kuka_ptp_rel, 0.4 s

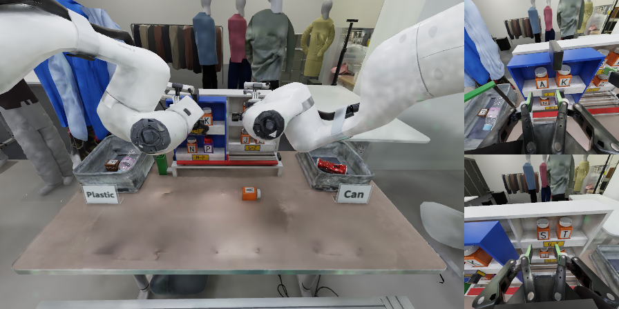R joints 9 11 23 -112 -110 148 122, 672 -68 256, 94 2 -33, 2 -100 0, 55. L joints -53 -9 25 -132 114 150 -122, 596 155 262, 94 0 -34, 1 -100 0, 55. Camera -58 15 561, 83 -3 -55, -2 -100 2

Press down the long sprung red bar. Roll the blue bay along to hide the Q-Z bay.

R: PTP_REL {A1 0.90, A2 -8.75, A3 1.31, A4 -9.55, A5 2.16, A6 -0.72, A7 2.56}
R: GRIP(50.6)
L: PTP_REL {A1 -1.37, A2 -3.66, A3 -3.21, A4 1.20, A5 -11.72, A6 -5.15, A7 10.68}
L: GRIP(37.8)
